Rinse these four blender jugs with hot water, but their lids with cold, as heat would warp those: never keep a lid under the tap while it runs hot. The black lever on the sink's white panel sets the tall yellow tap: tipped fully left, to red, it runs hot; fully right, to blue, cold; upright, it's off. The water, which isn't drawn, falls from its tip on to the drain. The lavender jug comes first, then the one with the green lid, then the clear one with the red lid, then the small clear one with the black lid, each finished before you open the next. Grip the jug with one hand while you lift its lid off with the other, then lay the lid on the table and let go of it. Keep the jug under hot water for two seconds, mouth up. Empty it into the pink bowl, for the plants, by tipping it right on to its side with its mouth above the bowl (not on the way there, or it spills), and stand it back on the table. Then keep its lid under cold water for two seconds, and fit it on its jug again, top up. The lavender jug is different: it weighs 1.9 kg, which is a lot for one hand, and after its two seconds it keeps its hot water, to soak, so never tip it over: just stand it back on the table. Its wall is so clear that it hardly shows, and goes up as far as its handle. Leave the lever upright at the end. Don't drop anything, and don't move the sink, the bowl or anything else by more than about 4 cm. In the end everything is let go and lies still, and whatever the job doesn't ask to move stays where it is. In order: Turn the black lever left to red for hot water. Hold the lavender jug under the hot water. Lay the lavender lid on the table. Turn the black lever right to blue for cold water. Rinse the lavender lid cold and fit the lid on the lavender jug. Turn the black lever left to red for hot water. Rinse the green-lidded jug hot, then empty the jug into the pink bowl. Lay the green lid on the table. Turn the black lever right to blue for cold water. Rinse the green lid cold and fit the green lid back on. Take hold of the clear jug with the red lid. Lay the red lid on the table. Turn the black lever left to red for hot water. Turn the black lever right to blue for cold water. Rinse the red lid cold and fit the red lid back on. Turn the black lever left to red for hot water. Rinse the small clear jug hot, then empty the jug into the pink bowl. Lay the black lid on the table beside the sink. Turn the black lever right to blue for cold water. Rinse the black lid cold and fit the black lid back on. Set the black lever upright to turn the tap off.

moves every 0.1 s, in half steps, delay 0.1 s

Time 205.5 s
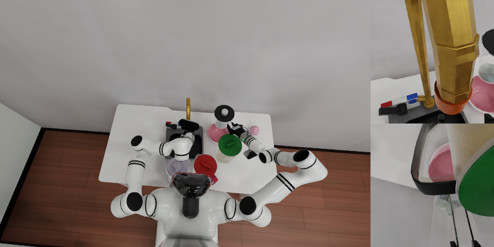C566 R561769370463558573411500455024e606672290 L512759355516581556595502470061e450711320

R435478480500486502490 L567458488488496499500
R438476476502486500490 L562456494488496499500
R461482484502490500490 L544472493492502500500
R471486486500492502490 L534478496494504500500e524464495
R469484482502492500490 L530478502492502498500e520462495
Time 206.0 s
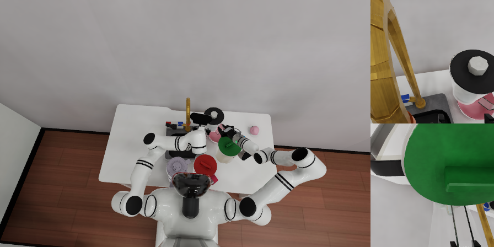C566 R549766365456558568416499446024e604669290 L521750357510584553598501479061e465701319

R463480480502492500490 L532470506492500496500
R477484487502494502490 L528484496492504498500
R485488491e506500492 L526488494494506498500
R483490491502496500490 L522490495494506498500
R481488491 L522490495494508498500
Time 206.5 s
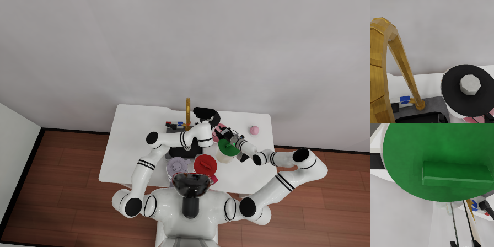C566 R544763360453558566419500442024e604668289 L523744361507585553599500485061e468694318

R486488493502496502490 L522492495494508498500
R488490493 L522494493494508496500
R488490495502496500490 L522494493494508496500
R486488493 L522494493492508498500
R490490497 L521496491494508498500
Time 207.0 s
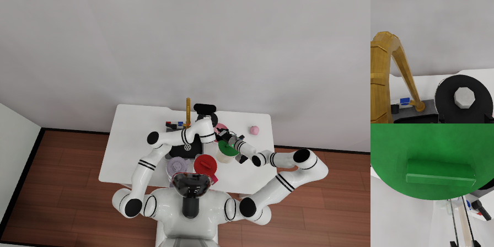C566 R541762358451558565421500439024e604667289 L524741363507585551599500488061e470691317

R494494500 L521502487494510498500
R498494504 L519506485494510498500
R498494504 L519506485496510498500
R498494504 L519506485496512498500
R498494504 L519506485494512498500
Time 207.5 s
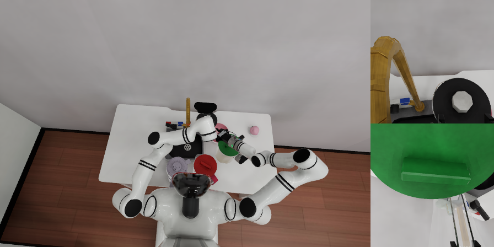C566 R540762358450558565421500439024e603666289 L525740362508586551599499487061e471690316

R498494502 L511506489496506498500
R498496502 L506504494
L504502496
hold
hold
